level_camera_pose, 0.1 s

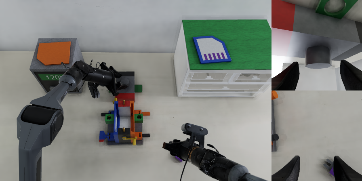R 154 791 229, -25 85 46, 93 34 -13, 43. L -61 792 512, 65 71 28, -39 0 92, 55. Camera 865, 0 86 51, 100 0 0
R538698307475585546593534487043 L485698378565571528461500592055

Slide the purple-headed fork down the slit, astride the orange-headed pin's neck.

R539699306470582548595529510044
